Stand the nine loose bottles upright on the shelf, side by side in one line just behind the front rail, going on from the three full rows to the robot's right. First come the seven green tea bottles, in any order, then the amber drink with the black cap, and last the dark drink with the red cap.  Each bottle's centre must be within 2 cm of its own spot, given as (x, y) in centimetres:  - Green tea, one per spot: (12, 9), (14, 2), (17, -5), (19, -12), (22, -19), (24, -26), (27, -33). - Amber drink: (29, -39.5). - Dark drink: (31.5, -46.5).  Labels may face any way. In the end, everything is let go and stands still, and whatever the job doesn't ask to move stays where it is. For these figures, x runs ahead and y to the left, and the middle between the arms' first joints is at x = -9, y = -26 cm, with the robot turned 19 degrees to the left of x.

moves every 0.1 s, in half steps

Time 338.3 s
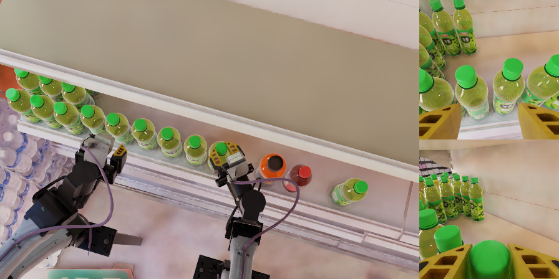C577 R500821316455502590590501545030 L434812319531552579593500463050

R503524503507500499490
R503522503503500499490
R503518503
R503512503503502499490
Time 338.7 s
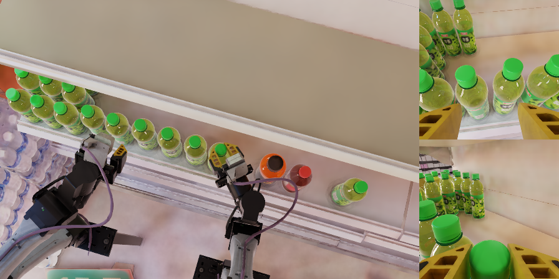C577 R500824316455502589589500545030 L434812319531552579593500463050

R503518503
R503516503
R505514504
R503516503
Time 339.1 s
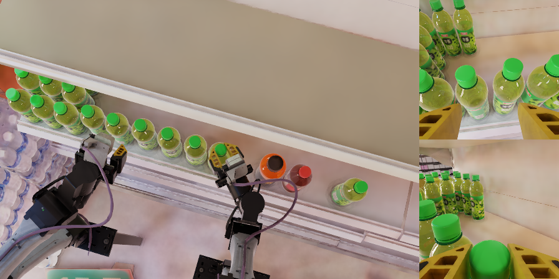C577 R500824316455500589589499545030 L434812319531552579593500463050

R503516503
R503516503
R503516503
R503516503
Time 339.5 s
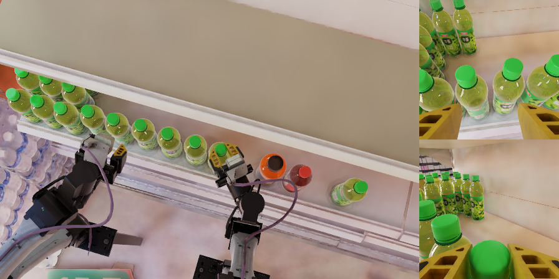C577 R500824316455500589589499545030 L434812319531552579593500463050

R504516502495502502490
R504516502493502501490
R502514501493502501490
R502514501493502501490
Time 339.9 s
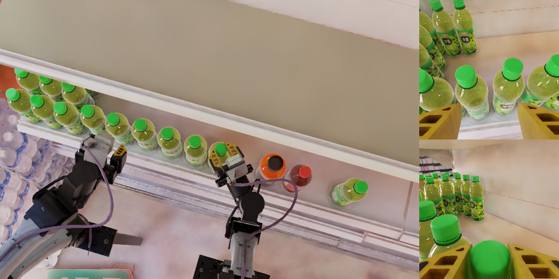C577 R500824316455499589589499545030 L434812319531552579593500463050

R502514501493502501490
R504514502493502501490
R504514502493502501521
R502514501493502501521
R502514501493500501518
R498514499493498501500
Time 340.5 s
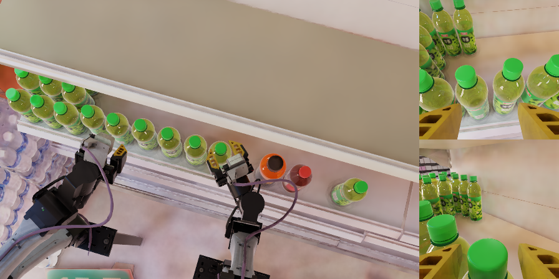C577 R501825317456499590590499544050 L434812319531552579593500463050

R498512499493498501500
R496510498
R502518477489496504500
R508524455482494505500
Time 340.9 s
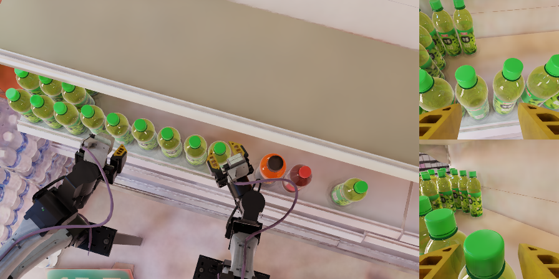C577 R502826315457503590590501543050 L434812319531552579593500463050

R528518431480504506500
R538516418475510506500
R551508418476524504500
R562510423474536503500
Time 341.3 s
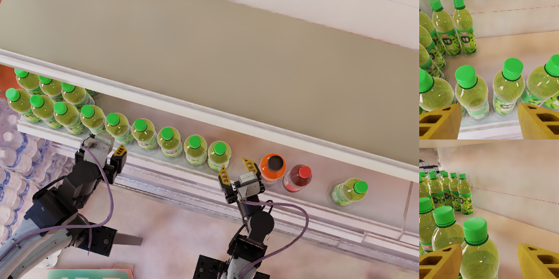C577 R510821303468504595595500532050 L434812319531552579593500463050

R580516436472546503500
R599514449472552503500
R619512463471558502500
R624506465473558501500
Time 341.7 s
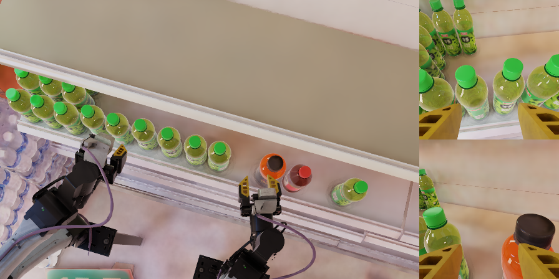C577 R526819295497513599600500503050 L434812319531552579593500463050

R632502467473558501500
R639502465475558502500
R646504466474556503500
R648500465476552504500
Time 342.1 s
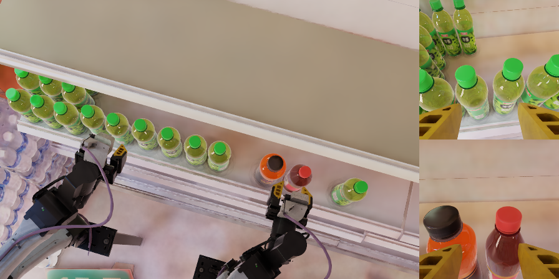C577 R549819290529526592595501470050 L434812319531552579593500463050

R649494468478546505500
R650490472480542506500
R639490476482536505500
R630490481484532506500
